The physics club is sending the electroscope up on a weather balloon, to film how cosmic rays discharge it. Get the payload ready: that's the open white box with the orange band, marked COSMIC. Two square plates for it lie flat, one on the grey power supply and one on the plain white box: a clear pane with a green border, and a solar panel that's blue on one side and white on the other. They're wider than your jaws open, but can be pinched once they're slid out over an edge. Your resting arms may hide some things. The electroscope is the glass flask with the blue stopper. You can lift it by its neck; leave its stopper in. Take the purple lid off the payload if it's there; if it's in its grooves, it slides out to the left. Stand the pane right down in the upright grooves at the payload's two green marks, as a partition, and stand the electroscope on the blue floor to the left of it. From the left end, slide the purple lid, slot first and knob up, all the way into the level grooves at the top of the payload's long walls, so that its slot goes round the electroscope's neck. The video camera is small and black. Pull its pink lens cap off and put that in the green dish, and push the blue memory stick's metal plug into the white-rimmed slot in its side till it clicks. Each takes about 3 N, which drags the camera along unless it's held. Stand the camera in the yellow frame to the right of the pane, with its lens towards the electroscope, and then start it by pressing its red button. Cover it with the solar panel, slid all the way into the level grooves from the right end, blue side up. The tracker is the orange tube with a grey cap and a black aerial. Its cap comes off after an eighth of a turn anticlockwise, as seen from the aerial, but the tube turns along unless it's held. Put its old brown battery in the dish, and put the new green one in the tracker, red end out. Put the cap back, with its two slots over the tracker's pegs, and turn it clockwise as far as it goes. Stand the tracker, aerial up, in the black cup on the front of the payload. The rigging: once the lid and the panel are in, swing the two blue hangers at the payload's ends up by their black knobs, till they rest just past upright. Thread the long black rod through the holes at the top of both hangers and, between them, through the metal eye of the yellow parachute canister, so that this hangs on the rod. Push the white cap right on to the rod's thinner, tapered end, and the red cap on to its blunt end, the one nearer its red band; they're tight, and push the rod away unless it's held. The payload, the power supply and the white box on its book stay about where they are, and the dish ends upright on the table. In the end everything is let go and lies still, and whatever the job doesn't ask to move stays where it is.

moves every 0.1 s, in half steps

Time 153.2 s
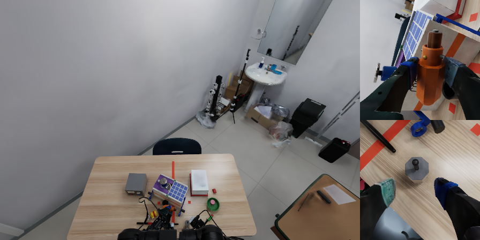C545 R525786307449573545571505571045e584712267 L495770327558523578522588458030e428727265

R467418510461516512500
R445418527455520518500
R440426533455520520500
R444434535453522518500
R442432535453522518500
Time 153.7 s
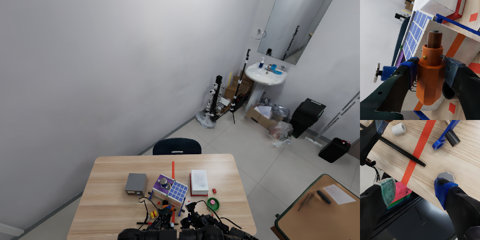C545 R514770311446582520580541544045e584712273 L495770327558523578522588458030e428727265

R448436533457520516500
R452440532461520514500e455556528
R465454524469516510500e455552518
R473466521477512511500
R489486511490506503500
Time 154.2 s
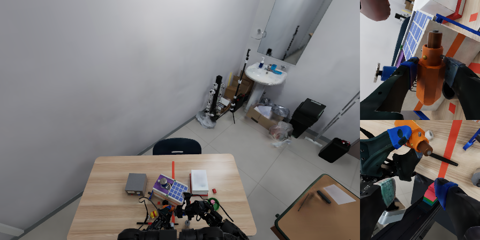C545 R505759316440580504579558519045e576722278 L495770327558523578522588458030e428727265

R498496508
hold
hold
R500502504498492504488
R500506508495484510488
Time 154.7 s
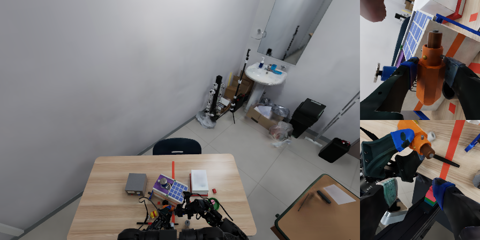C545 R504759317438578501577560521037e574723280 L495770327558523578522588458030e428727265

R503514518493472516493
R505520522489464519500e465524524
R506524530489460521500e452530540
R502524532487456525500
R506524532489460523500
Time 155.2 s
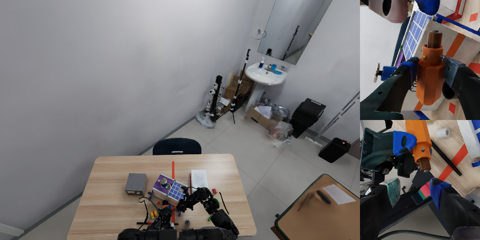C545 R504763322429564470551576540034e567727289 L495770327558523578522588458030e428727265

R503526526493468516500
R501518514498486506500
R500506506
hold
hold
hold
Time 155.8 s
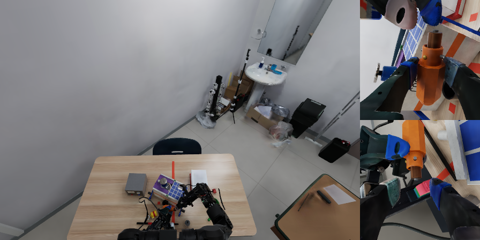C545 R504765325429559462543579543034e561727295 L495770327558523578522588458030e428727265

R496508498496494504500
R488516493498492504500
R490512493498494502500
R496504498
hold
